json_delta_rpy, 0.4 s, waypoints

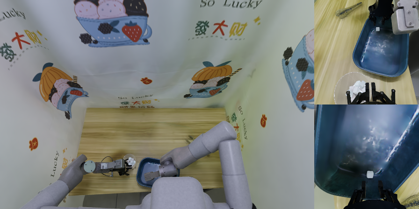R 228 -25 60, 12 -15 -98, 98 17 10, 28. L 260 231 99, 9 -76 -65, -100 -6 -7, 5. Camera 35 55 1272, 47 0 -88, -5 -100 -2

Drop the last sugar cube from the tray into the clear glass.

{"right": {"position": {"x": -0.1, "y": -0.5, "z": -40.6}, "rotation": {"roll": 0.0, "pitch": -0.2, "yaw": 0.0}}, "left": {"grip": 0.00}}
